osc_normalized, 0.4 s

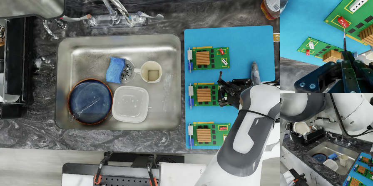R 544 -368 70, 51 39 -77, -59 80 1, 4. Camera 444 -185 865, 8 13 -99, 2 -99 -13

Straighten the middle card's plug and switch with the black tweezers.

[-0.063, -0.031, 0.070, 0.000, 0.000, 0.000, 1.00]
